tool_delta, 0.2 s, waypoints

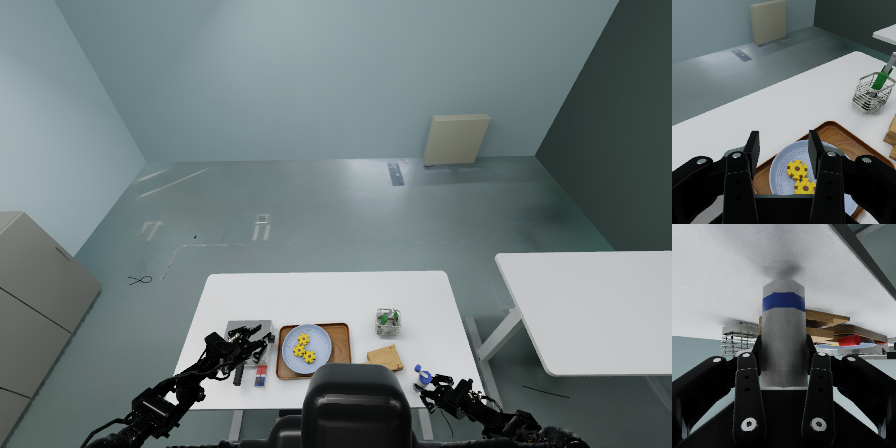R 287 1162 324, -57 55 61, -73 0 -69, 41. L -257 947 418, 53 43 73, 81 0 -59, 44. Camera 1239, -1 72 69, 100 2 0

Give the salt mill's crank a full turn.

R507500504500500500479 L500500500500500500501
